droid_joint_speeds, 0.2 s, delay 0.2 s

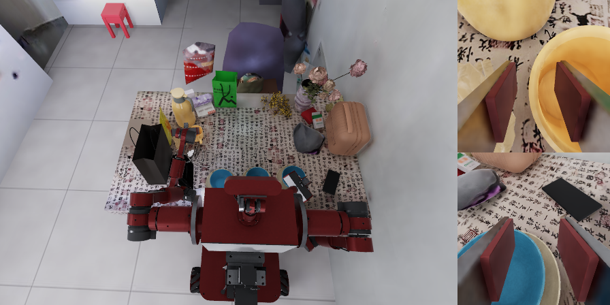R joints 100 -93 -124 -127 -58 113 58, 292 -348 151, 53 -63 -57, -82 -56 -15, 32. L joints -111 -100 102 -94 13 82 -16, 654 356 74, 57 0 -82, 7 -100 5, 28. Camera -169 49 1375, 46 3 -89, 3 -100 -2

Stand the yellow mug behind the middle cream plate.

[0.00, 0.00, 0.00, 0.00, 0.00, 0.00, 0.00, 0.64, 0.02, 0.00, 0.00, 0.00, 0.01, -0.04, 0.00, 1.00]
